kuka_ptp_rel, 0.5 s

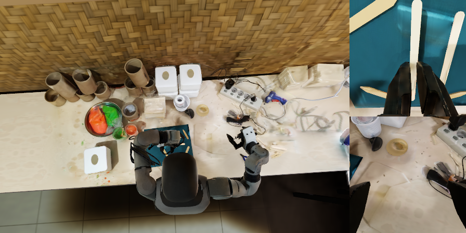R joints -9 -46 -48 -39 7 81 76, 241 -275 200, 74 33 -59, 38 -92 -4, 82. L joints -99 26 -97 0 100 -70 6, 219 27 27, -2 1 -100, 100 3 -1, 7. Camera 45 23 1089, 30 0 -95, -3 -100 -1

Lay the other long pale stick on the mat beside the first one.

L: PTP_REL {A1 1.25, A2 -2.71, A3 -1.21, A4 4.06, A5 1.94, A6 1.55, A7 1.49}
L: GRIP(0.0)
